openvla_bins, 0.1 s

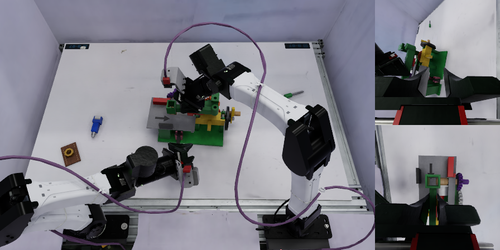R -17 -55 919, -69 28 67, 10 -87 47, 16. L 12 81 871, 86 -25 45, 14 96 26, 37. Camera 955, -2 -48 -88

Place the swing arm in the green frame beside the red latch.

128 128 128 128 128 128 0 128 128 128 128 128 128 114
